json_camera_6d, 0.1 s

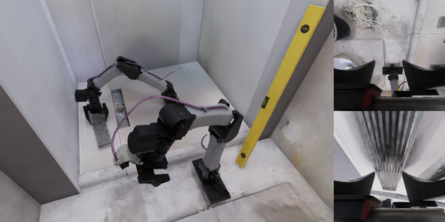R -437 65 1308, -12 74 66, 90 -20 39, 87. L -51 207 690, -42 73 54, -31 -68 66, 87. Camera 1004, 0 -70 -71
{"right": {"position": [-0.437, 0.065, 1.308], "rotation": [-0.420, -0.643, 0.640, 0.900, -0.202, 0.387], "gripper": 0.087}, "left": {"position": [-0.051, 0.207, 0.690], "rotation": [-0.849, -0.111, -0.516, -0.314, -0.679, 0.663], "gripper": 0.087}}

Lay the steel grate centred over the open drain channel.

{"right": {"position": [-0.437, 0.068, 1.309], "rotation": [-0.414, -0.644, 0.643, 0.909, -0.259, 0.325], "gripper": 0.087}, "left": {"position": [-0.051, 0.207, 0.690], "rotation": [-0.849, -0.111, -0.516, -0.314, -0.679, 0.663], "gripper": 0.087}}
